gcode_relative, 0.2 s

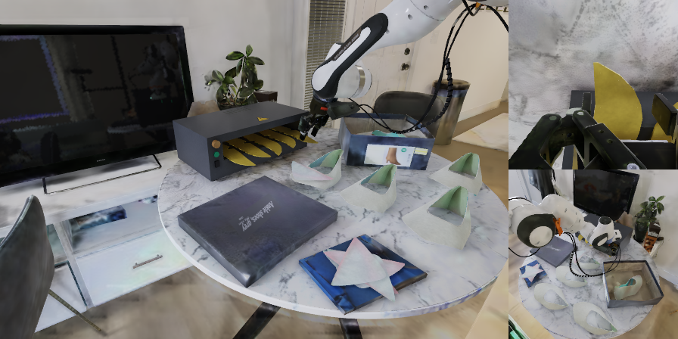R 787 -166 82, 34 1 -94, 0 100 1, 63. Camera 144 627 445, 69 -56 -45, -64 -77 -2

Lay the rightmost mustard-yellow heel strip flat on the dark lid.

G91 G1 X2.1 Y0.0 Z-4.8
